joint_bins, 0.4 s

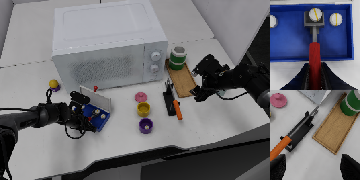R joints -5 58 -41 17 43 -51, 267 -283 202, 55 17 -82, 55 -81 20, 72. L joints -27 96 -38 -17 18 30, 276 160 51, 28 -22 -94, -62 -79 0, 14. Camera -142 37 796, 58 -12 -80, -19 -98 0

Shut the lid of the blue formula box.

128 128 128 128 128 128 185 133 115 144 97 118 163 0
